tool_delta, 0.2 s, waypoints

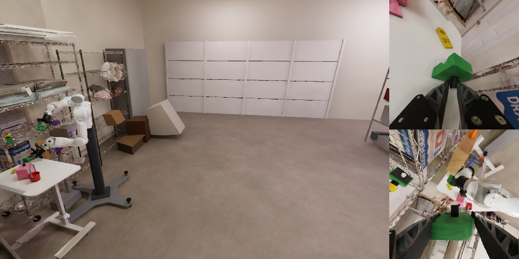R -1626 745 2027, 0 61 -79, 91 34 25, 68. L -1686 1019 1822, -62 50 -60, -71 -69 16, 16. Camera 1026, 0 35 94, 100 0 0

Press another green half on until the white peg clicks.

R500500500500500500459 L500500500500500500484
